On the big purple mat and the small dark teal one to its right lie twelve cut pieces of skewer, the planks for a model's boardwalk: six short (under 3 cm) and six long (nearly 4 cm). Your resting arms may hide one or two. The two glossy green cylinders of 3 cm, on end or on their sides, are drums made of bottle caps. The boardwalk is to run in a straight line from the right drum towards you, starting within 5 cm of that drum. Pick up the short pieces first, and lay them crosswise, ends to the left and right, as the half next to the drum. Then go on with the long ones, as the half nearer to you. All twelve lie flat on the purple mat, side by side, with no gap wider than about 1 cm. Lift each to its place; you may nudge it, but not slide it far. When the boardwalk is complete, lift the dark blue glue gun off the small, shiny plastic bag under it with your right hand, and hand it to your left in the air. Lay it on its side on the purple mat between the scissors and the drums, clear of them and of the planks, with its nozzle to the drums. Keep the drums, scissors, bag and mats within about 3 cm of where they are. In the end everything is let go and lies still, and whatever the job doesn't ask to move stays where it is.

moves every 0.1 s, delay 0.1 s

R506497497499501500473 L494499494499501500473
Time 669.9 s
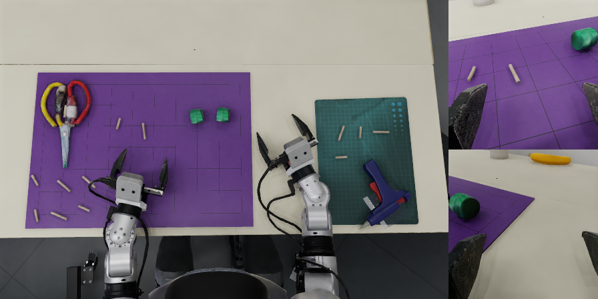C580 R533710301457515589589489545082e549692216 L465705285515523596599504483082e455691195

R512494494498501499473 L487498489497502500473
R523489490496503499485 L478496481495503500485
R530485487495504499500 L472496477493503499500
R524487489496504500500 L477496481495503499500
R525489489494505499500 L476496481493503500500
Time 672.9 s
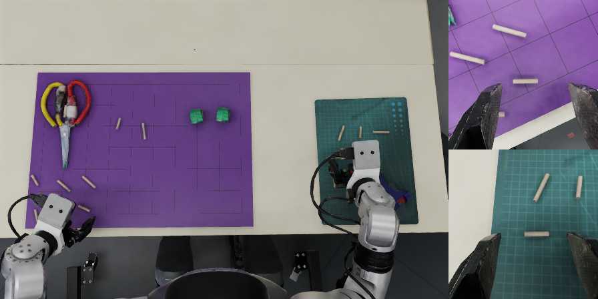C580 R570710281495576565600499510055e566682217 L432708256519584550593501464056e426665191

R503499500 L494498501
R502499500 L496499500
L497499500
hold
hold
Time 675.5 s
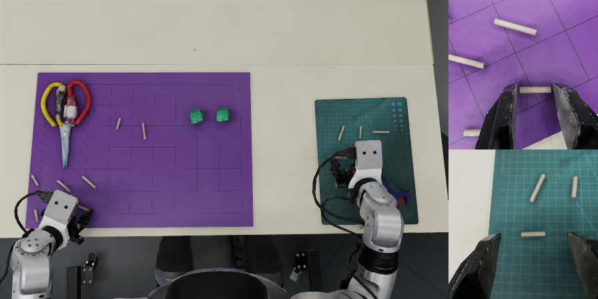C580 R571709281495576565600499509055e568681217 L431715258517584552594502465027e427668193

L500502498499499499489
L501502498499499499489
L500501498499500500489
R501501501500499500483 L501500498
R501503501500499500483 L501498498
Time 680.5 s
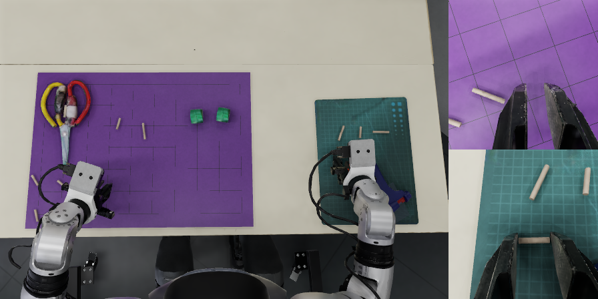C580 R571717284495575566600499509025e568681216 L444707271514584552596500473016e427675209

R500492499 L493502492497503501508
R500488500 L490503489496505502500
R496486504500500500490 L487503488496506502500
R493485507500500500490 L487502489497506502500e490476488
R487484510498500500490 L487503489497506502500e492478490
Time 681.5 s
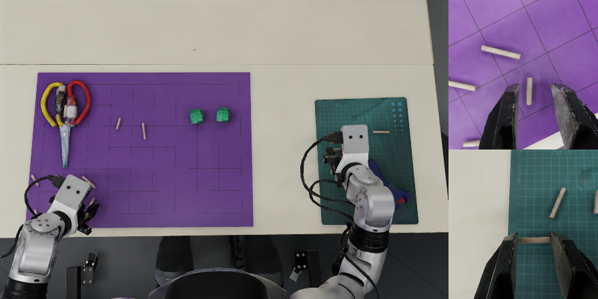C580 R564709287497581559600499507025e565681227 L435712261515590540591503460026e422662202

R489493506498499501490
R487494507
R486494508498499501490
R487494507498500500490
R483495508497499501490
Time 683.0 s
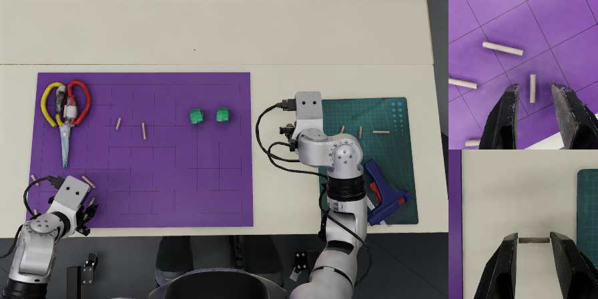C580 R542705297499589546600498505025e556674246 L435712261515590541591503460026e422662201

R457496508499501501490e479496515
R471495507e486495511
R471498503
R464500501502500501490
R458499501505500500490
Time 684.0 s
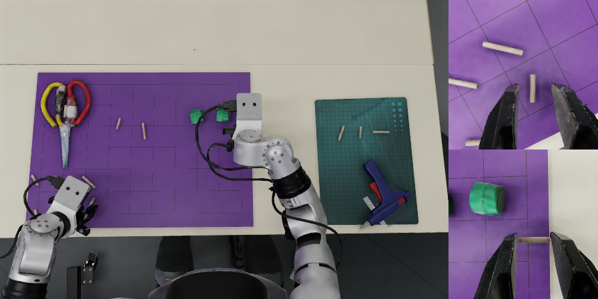C580 R513709297500588548600499503026e540678249 L435712261515590541591503460026e422662201

R483501501505499500490e486506496
R486502501504499500490
R489503502504500499490
R489503501503500500490
R489503500
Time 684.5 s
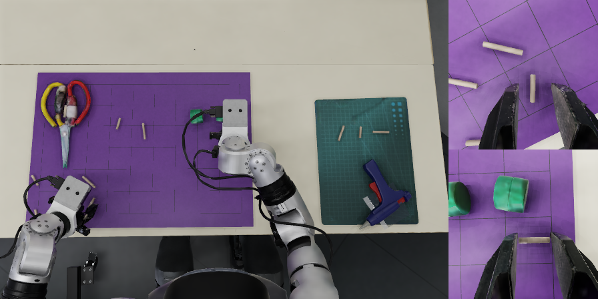C580 R508711296500586551600499503026e535681247 L435712261515590541591503460026e422662201

R490502500503499500490
R489502500503499500490
R489501500503499500490
R490500501
R493499501
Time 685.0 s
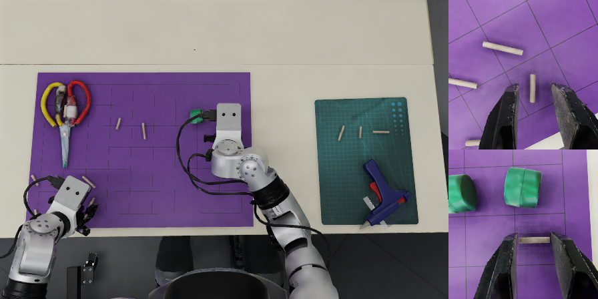C580 R506714296500585553600498502026e534682246 L435712261515590541591503460026e422662201

R495497501
R495496501
R495496501
R495496501
R496496502
R496496502
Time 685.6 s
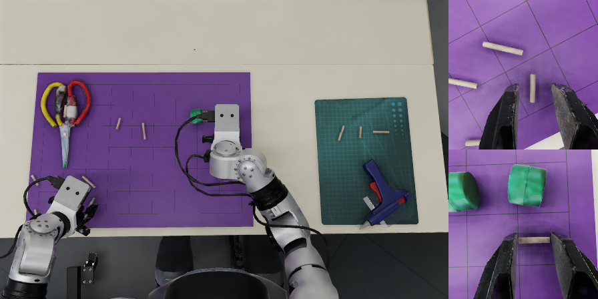C580 R505714296500585553600498502026e534682246 L435712261515590541591503460026e422662201

R498497501
hold
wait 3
R499504504 L499504499499501499500
R497507508 L498508499
R499509508 L498509500
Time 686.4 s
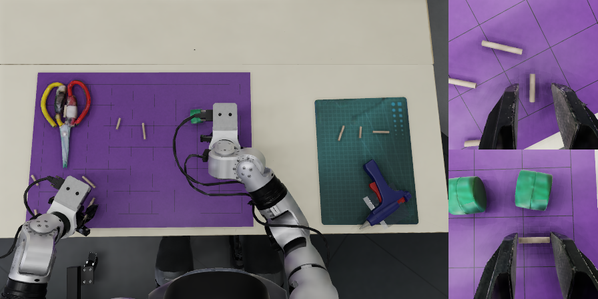C580 R504714297499584554600499503026e533681246 L435713260516590540591502459026e422662201

R500509505 L499507501500502500500
R500506502 L500504502
R501504501 L500502502
R500502500
hold
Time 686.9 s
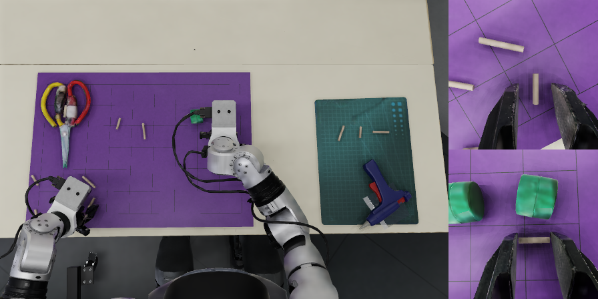C580 R503716299499584554600499503026e533680247 L435715261517590540591502458026e422663202

hold
hold
R501501500500500500514 L500501500500500500474
R500501500500500500508 L500501500500500500474
L502501499499500499487
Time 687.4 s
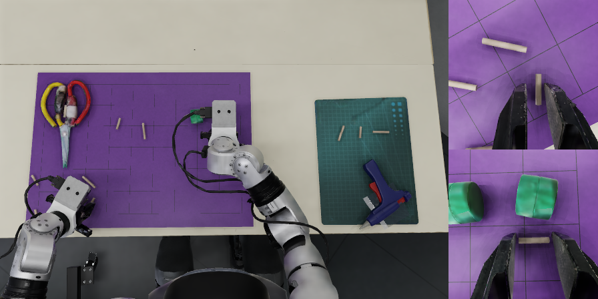C580 R503716299500584554600498503031e533680247 L434715261516590540591503458008e422663202

L502501499
L501501499
hold
R500498500 L501499498
R500497500 L501497499
R500492500 L501492499
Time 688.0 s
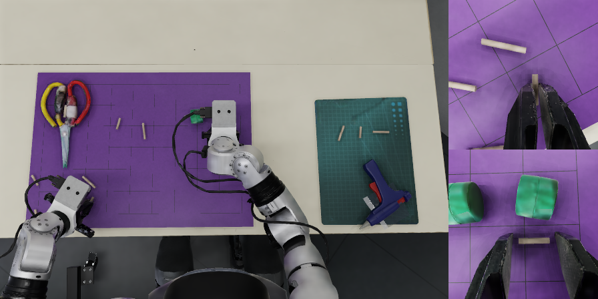C580 R504717299500584554600498503034e533680247 L434715261516590540591502458003e422663202

R499488500 L500488500
R503485500502500501492 L506484509504503501497
R509486501503500501492 L514482517506507501497
R518485501505500501500 L522482525508511501497
R525485500506501501500 L527484527508513501497
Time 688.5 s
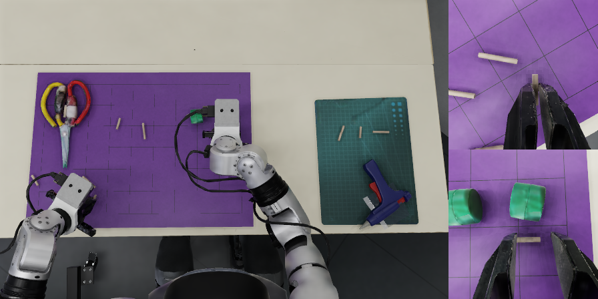C580 R507712299501583556600497502026e536681246 L439710264520589542588503452003e421662204

R521486499506500502500 L524490521506511500497
R524489500507500502500 L523495519505510500497
R531492500508501501500 L523498519506511501497
R532494500508501501500 L521498519506510501497
R532494501509501502500 L520500518506510501497
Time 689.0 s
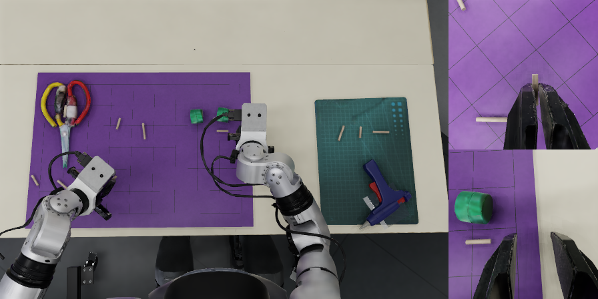C580 R520710298503578563600497500026e545683242 L449707272527585545579506439003e421663212

R536495502509501501500 L520500519506510501497
R538495502508502501500 L520499520506510501497
R538494503507501501500 L522499519505511501497
R539495503506502501500 L524499520505512501497
R537495503505502501500 L523500518505511501497
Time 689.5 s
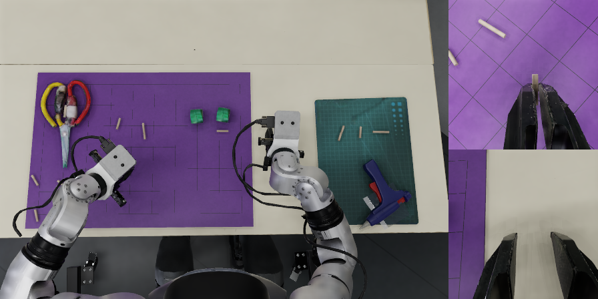C580 R536710298503571570600497499026e556683235 L459707279534582546569512428003e423666221

R536496502504502501500 L524500518505512502497
R540496502503502501500 L527499519506513503497
R538496502502503501500 L525498518506512503497
R539497503501503501500 L527499517505513503497
R542497502499504501500 L530498518505514504497
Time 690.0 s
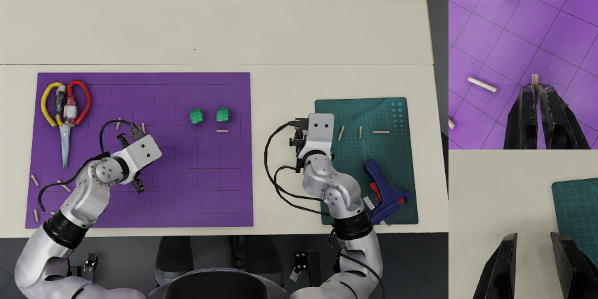C580 R551709298503569572600498497026e566679229 L471708284541580543554516417003e427668231

R541498501499504500500 L528497517505513504497
R540498501498504500500 L529498515505514506497
R543499501497503500500 L533498515506515506497
R539498501497503500500 L529496513506513505497
R535500501498503500500 L528498511505512507497
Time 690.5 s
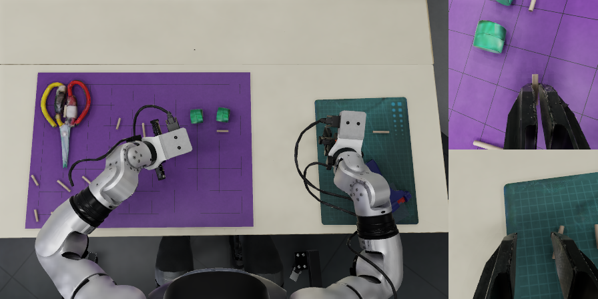C580 R567710298505572569600498495026e571673228 L485708289545581537534523409003e434669241

R532501501498503500500 L529497511506512507497
R532502501498503500500 L530496512506512507497
R526503501498503500500 L522501510505509506497
R521504501499503500500 L518501509505508504497
R517502501 L515501508505506503497
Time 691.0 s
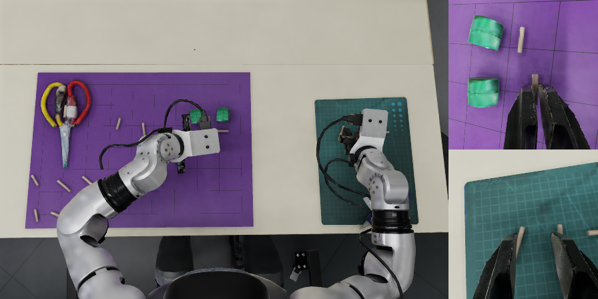C580 R577713298505575566600500493026e573669229 L497711290544584533515529405003e443669249

R516500501500502499500 L513499508505505502497
R514499501 L512497508505505502497
R514498501 L510496508505504502497
R513498501 L511495508505504501497
R513498501500502499500 L511495508505504501497
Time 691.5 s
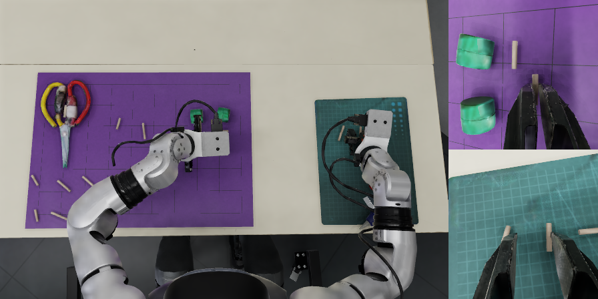C580 R580714297505576565600500493026e573669229 L500714290542585531509531405004e446669251

R513498501 L511495508505504501497
R511497501 L509493508505503500497
R510496501501503498500 L507492507505502499497
R508494502501502498500 L505491507505501499497
R507494502 L505491507504501499497
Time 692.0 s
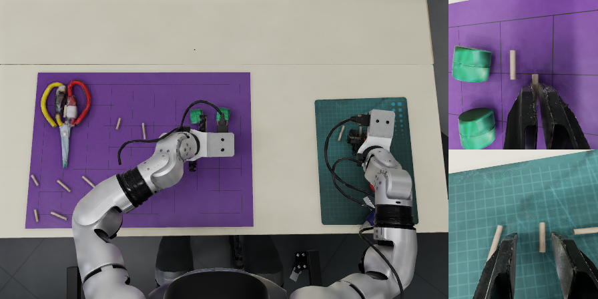C580 R581715297505577564600500493026e573668230 L502715291542585532506532405004e448670251

R507494501 L505491506504502499497
R508495500 L505491505503502499497
R506496500 L504493505503501499497
R504497500 L502495503
R502499500 L502496502
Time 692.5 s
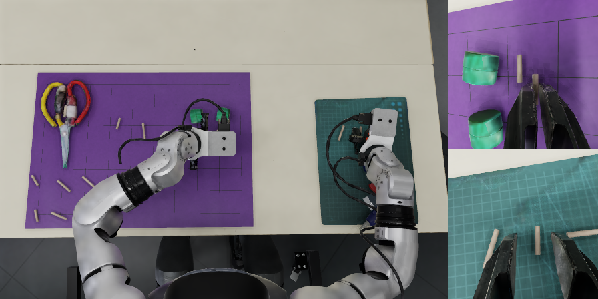C580 R582714298506576565600499492026e573668230 L503714292543584533505534406004e449669252

L502497502
L500498502
hold
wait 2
R501504499500502501500 L506503503
R502507499500503500500 L512506505
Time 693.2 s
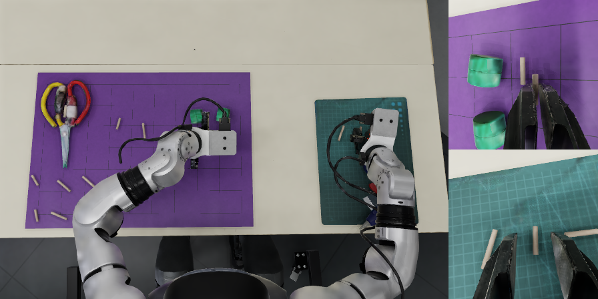C580 R583714298507576565600499491026e573668230 L503713292543584534505535407004e449669252

R501508500 L510507505
R500508501 L504508503
R500506500 L501506501
R499504500 L501504499
R497502501 L501503498
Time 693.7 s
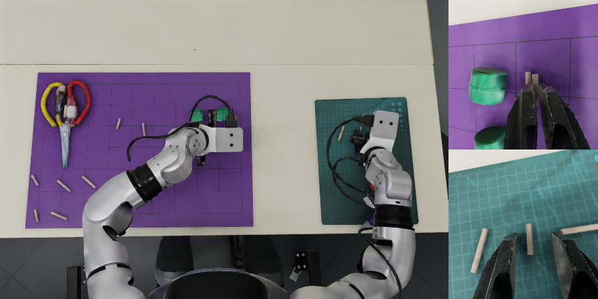C580 R584717297509576564599498488026e572669230 L507715294543583534506535407004e453670253

R497502500 L501502498
R497501500 L501502498
R497501500 L501502498
R497501500500500501474 L500502498499500501514
R498501500500500501474 L500501499500500501506
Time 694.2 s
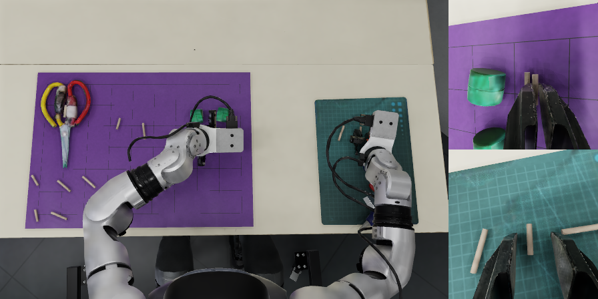C580 R584717298509576565599498488019e572669230 L507715294543583534506535407005e453670253

R499501500500500501488
hold
hold
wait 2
R500499500 L501498500
R500497499 L500496500
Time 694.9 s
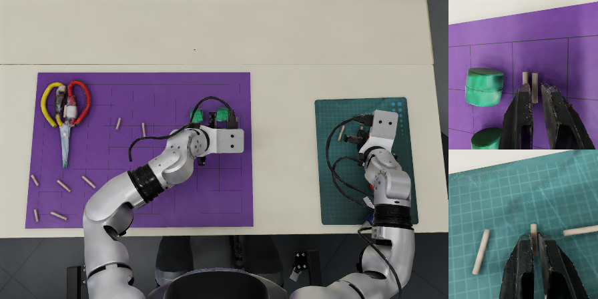C580 R584717298509576565599499488004e572669230 L507716294542584534505535407008e453670253

R500493499 L500492500
R499488500 L500489500
R494485501501496499497 L492488499498499499531
R488484501501492498497 L486489497497499498531
R478482501501486497497 L475489494497498497519
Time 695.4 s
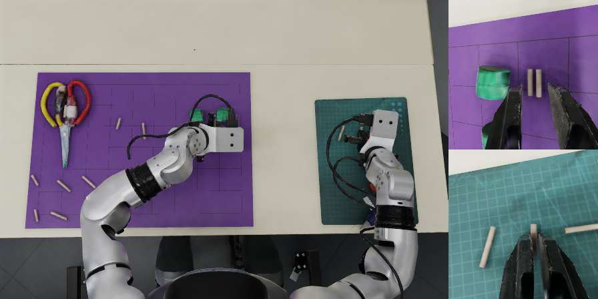C580 R582714297507576564600498491004e573668230 L505712294542584535505536407028e451668253

R472482499501482496497 L469490491496498496500
R477488499501485497497 L477493491496499496500
R476493498501486497497 L478495491496500495500
R475495499501485497497 L472497490496499495500
R478495499501486497497 L471499491496498496500
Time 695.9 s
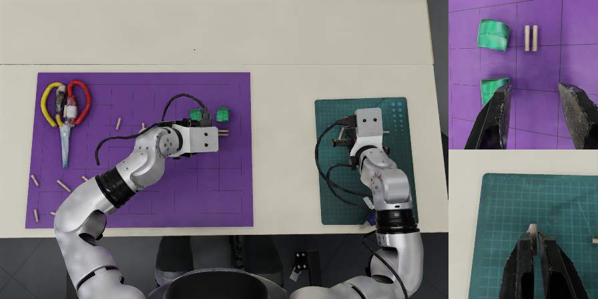C580 R571709297495576565599494515004e575666229 L490709291543584532509531405039e440666248

R479496499501485496497 L474497490496499496500
R477496501502484496497 L470498489496498496500
R478495502503485496497 L468499490496498496500
R478495501503485496497 L470498489496498496500
R477495501503484496497 L467498488496498497500
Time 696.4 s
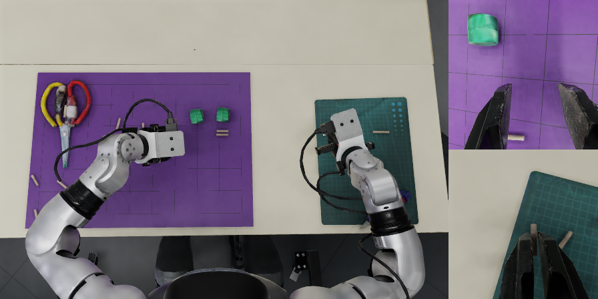C580 R563710296485576563593491534004e575665229 L478708288544585529512527404039e431664241

R478495501503485497497 L466499489496497498500
R478496501504485497497 L467498488496497498500
R476496501504484497497 L465498487496496498500
R478495502504485497497 L467498487496496499500
R477495501504485497497 L467498486497496499500
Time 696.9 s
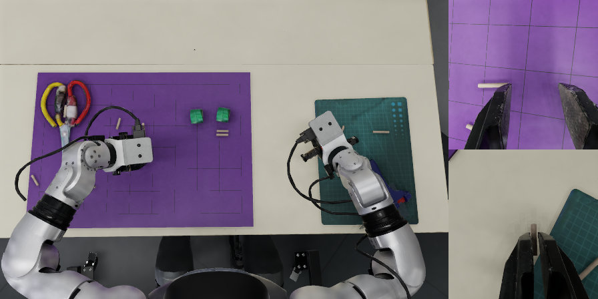C580 R553709296473576560583486554004e575664230 L462708283544586526516521404039e425660233

R476496500504484497497 L465498484496496500500
R477496501504485497497 L466499484496496500500
R476497501504485497497 L467498484496496501500
R475497500504484497497 L465498482496495502500
R476497500504485498497 L467498483497496502500
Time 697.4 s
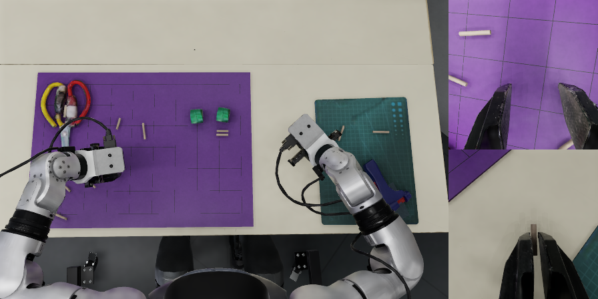C580 R543709296464575555568481571004e574664233 L449708276540589523520516403039e421655227

R476497500504484498497 L467498482497496502500
R474497500504484498497 L464498480496495503500
R477496501504485498497 L466498481496495503500
R477497500504485499497 L466498481496495503500
R475497500505484499497 L464498479496495504500
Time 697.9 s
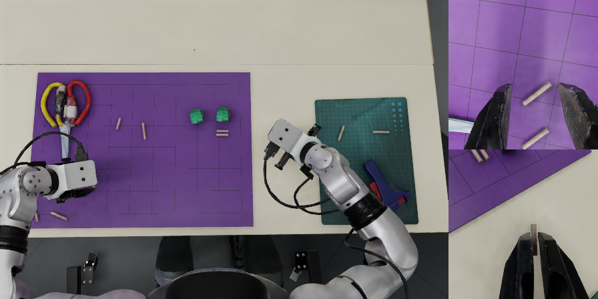C580 R533709295453574548550477584004e572664236 L435708268535592520523512403039e420650221

R478497501505485499497 L465498480496495505500
R477497501505485498497 L466498479496495505500
R476497501505484498497 L464498477495495505500
R478497501504485499497 L465498477495495505500
R479499500504486499497 L467500479496496506500
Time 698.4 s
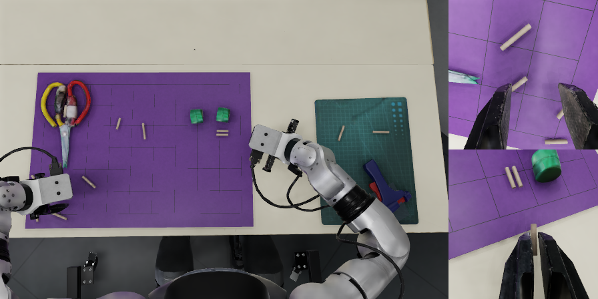C580 R522709295444573539528473592004e569665240 L421709260527595515527508404039e419647218

R479500500504486499497 L469503480496496506500
R480500501505487500497 L471504481496496506500
R486500502504490500497e492506505 L475503483496496505500
R488501502504492500497 L480505483496497504500
R488501503504493500497 L483506485496497503500
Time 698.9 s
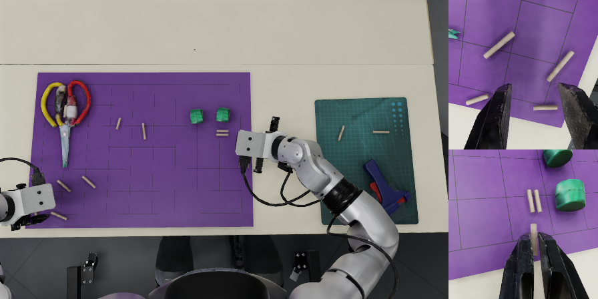C580 R514711294438572530510470595004e565666243 L412710255521597513529507405039e419648218

R490502503503494500497 L485506486496497503500
R491502502503494500497 L486505487497497503500
R491500503503494500497 L486503489498497503500
R491500503503494500497 L487504489497497503500
R491500503503494500497 L487504488497497503500
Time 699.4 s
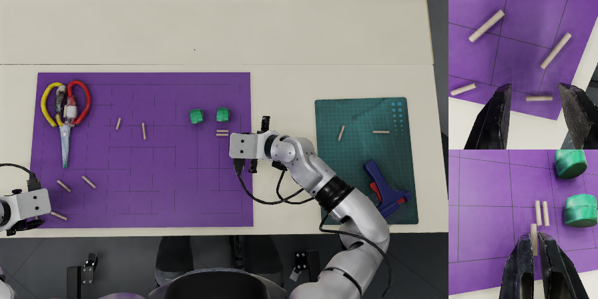C580 R510713294436572526502467595004e563668245 L409713252519597511530505405039e419650218

R492499502503495500497 L488503489497498502500
R494498502502497501497 L490501491498498502500
R496496503 L491500492498498502500
R497496503 L492499492498498502500
R498495503 L492499492497498502500
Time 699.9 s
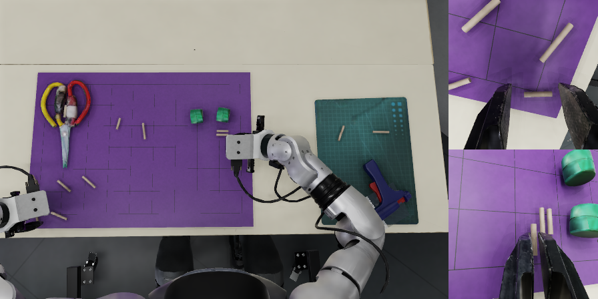C580 R509714294435572524498467594004e561669246 L408714252519598511530505405039e419651218

R497495503 L492499492498497502500
R497495503 L493499492498497502500
R498496502 L495499494
R498497501 L498499499
R499497501 L498500499
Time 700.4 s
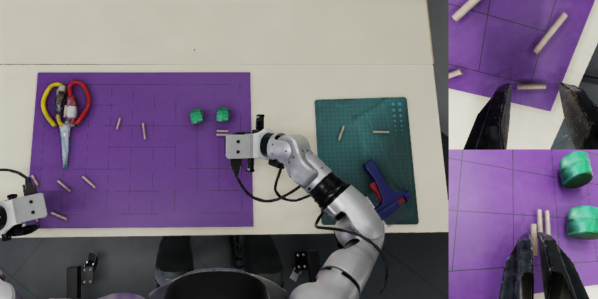C580 R508713295434571524497466594004e561669246 L406714250517598509531503405039e419651218

R499498501
hold
hold
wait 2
R493504500 L499503501
R487507501 L498507502500501500500
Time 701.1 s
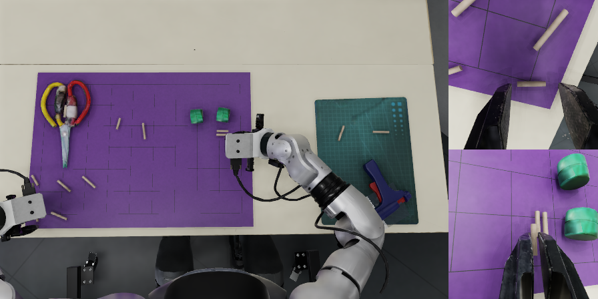C580 R508713295434571524497465594004e561669246 L406714250517598509532504405039e419651218

R490509502 L497508501
R497510502 L497507498
R501508501 L497504497
R501505501 L499503498
R501503500 L500501499
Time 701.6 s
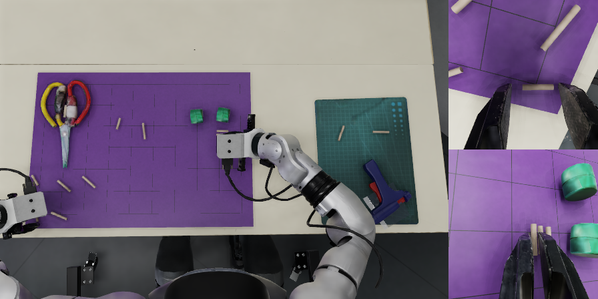C580 R504715295433571524497465594004e558671247 L405716251517598510532504405039e420654219

R501503500 L500501498
R501503500
R501503500
R501502500500500499514 L500501498499501500474
R501501500500500499506 L500501499499501500474
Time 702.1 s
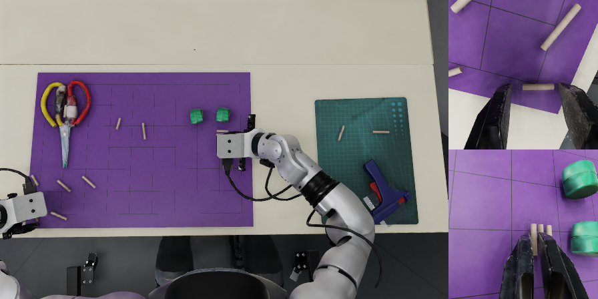C580 R504716295434571524497465594005e558671247 L405716251517598510532504405033e420654219

L500501499499500500485
L500501499500500500488
L500501499500500500488
L500501499500500500488
hold
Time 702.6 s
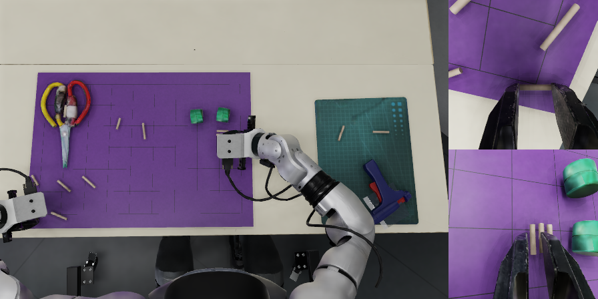C580 R504716295434571524497465594009e558671247 L405716251517598510531504405025e420654219

R500498500 L501499499
R500496500 L501497499
R499491499 L501493499
R499488499 L500488501
R504488501499502502540 L505486506502498498490
R509489503498505503540 L509486510503496496490
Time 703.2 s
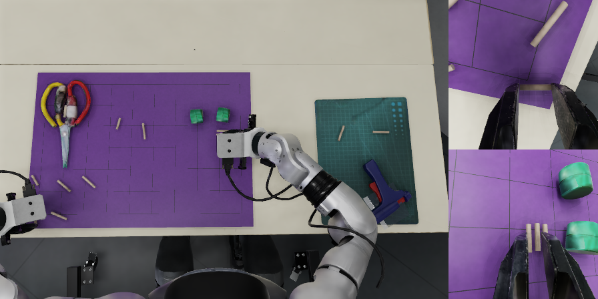C580 R505713296435572525497465593016e559669247 L405715249516598507531502405025e419652218

R518488507497509505527 L519485513504493493490
R525488507496512506507 L525483515505491492490
R528490508496513507500 L533484518507489490490
R527492509497513507500 L539488522508488488490
R526495510497513507500 L542492524509486487490
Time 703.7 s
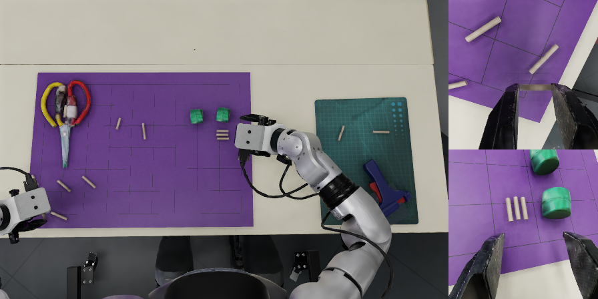C580 R516709299436569533514468594049e564667244 L415709252526596513544500410025e419644216

R528497510498514507500 L543494525510485487490
R520498507498510505500 L530495518507489491490
R520498507499510504500 L531495518507489491490
R522498508499511505500 L534495520508488491490
R520499506499510504500 L529496516507490492490
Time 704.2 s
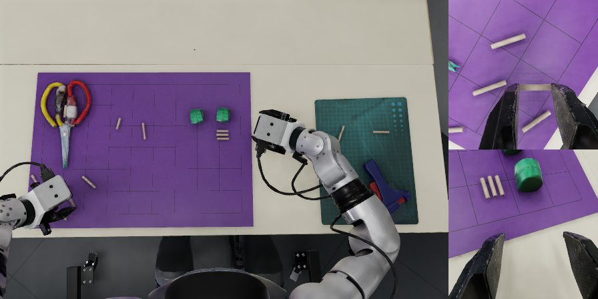C580 R524709301437566541530471591049e567667241 L428708259535590526559500419025e420640216

R521499506498510504500 L531496517507490492490
R525499507498512505500 L534496519508488493490
R521500505498510504500 L527496515506491494490
R522499505499511504500 L528495514506491495490
R526499505499512504500 L530496517508489495490
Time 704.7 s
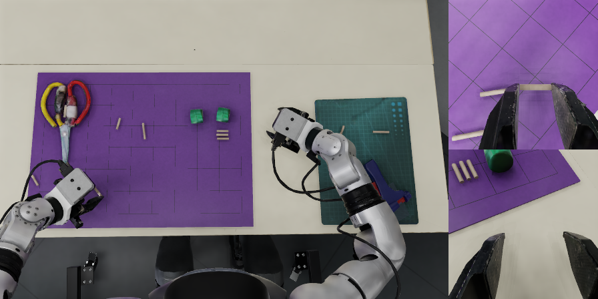C580 R533709303441564549544475586049e569667238 L441707265538584538571500430025e420639216

R532500505498515504500 L539496517508488493490
R532499506498515504500 L538495518508488494490
R532499505498516504500 L535494518507488495490
R533500504498516504500 L534494516507489496490
R533500502498516504500 L531494515506490497490
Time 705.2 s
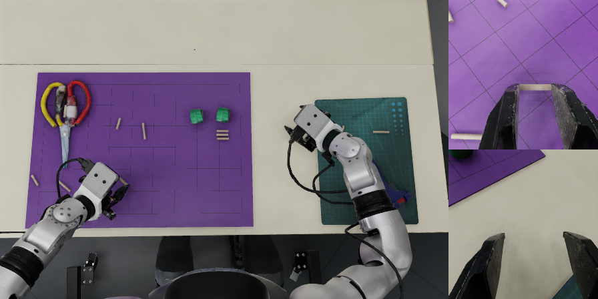C580 R545709305449563559561479576049e571666235 L455707271535577553583500445025e419645216

R533499502498516503500 L530495514506491498490
R533500501497516503500 L528495513505491498490
R532500500497516503500 L527496511504492498490
R533500499496516503500 L525496509504492499490
R533500498496516502500 L525496509504492499490
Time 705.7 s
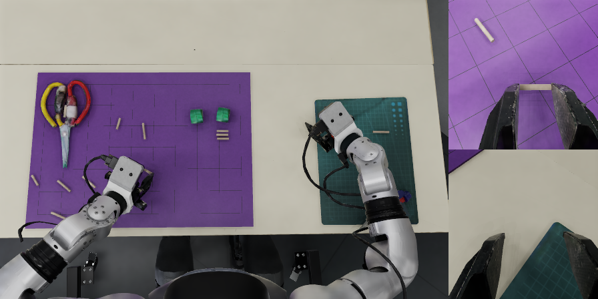C580 R557709305460563567577484562049e573666233 L467706277529572562591499458025e420657219

R533500497496516502500 L525496509504493499490
R533501496496516502500 L525496510503493499490
R533501495496516502500 L525496510503492500490
R533501495495516502500 L526496510503492500490
R533501494495516502500 L526496510504492500490
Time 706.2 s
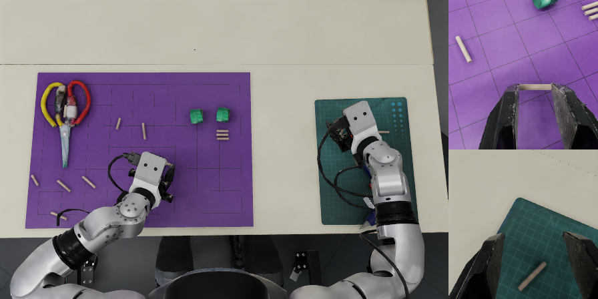C580 R570708304474566570589488544049e574664231 L477706281522570568595499470025e426670225

R534501494495516502500e501500498 L525496511504491500490
R533499494495516503500e501500499 L527496513504490500490
R534501492495516502500 L529495514503489500490
R534504491494515502500 L531496514503489500490
R532503492495515502500 L531496514504488500490
